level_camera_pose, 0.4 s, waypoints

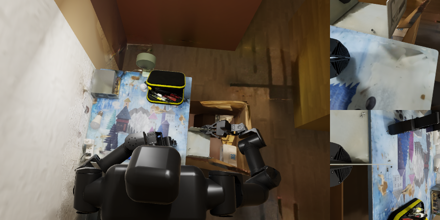R 223 1340 290, -84 54 9, 11 2 99, 3. L 55 1344 209, 49 87 9, -85 50 -15, 0. Camera 1357, 0 96 30, 100 0 0
R556835322416554509511502599003 L514836302549587509415550485000

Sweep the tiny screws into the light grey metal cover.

R556835322416554509511501599000 L529836305549586509415550485000
